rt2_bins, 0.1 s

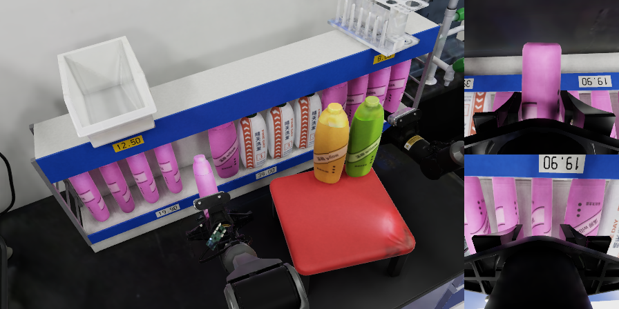R 522 -277 163, 100 4 -5, -4 100 -1, 55. L 464 251 116, 84 -8 -54, 10 99 0, 45. Camera -99 369 905, 67 -22 -71, -41 -91 -10

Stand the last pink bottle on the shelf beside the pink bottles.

0 128 128 128 128 128 128 94 138 127 136 127 127 129 155
